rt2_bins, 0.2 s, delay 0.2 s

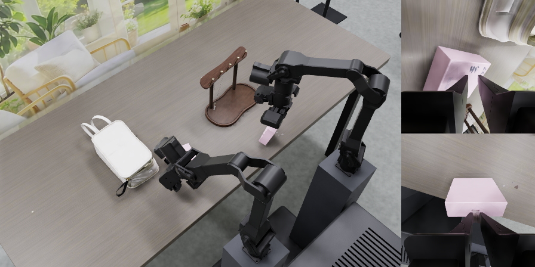R 240 -111 120, -4 0 -100, 34 -94 -1, 8. L 377 219 51, 66 -25 -71, 75 25 61, 13. Camera -254 668 1192, 46 -40 -79, -66 -75 0

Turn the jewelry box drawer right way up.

0 127 123 124 124 137 125 255 128 128 128 128 128 128 216
